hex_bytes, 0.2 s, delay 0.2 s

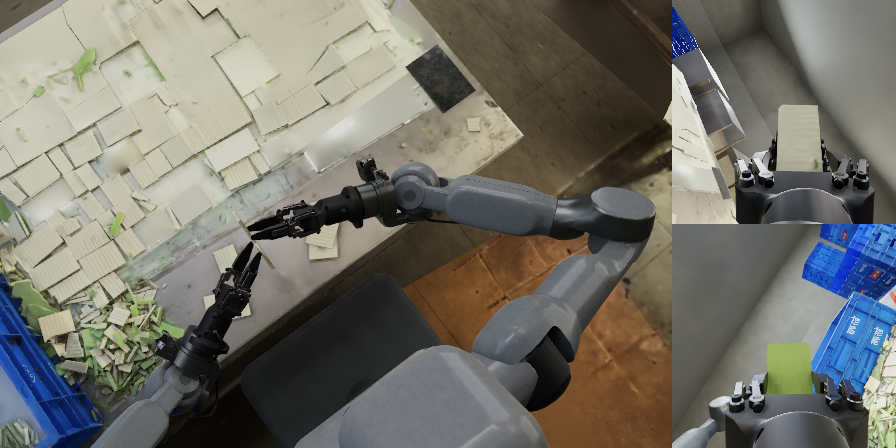R -142 1103 204, -93 -18 -31, -30 86 41, 57. L -144 1118 173, 48 -24 85, 29 -87 -41, 75. Camera 1400, 0 98 19, 100 0 0

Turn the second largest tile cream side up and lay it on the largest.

8008008008008008007B980F7F37FA80B809806299
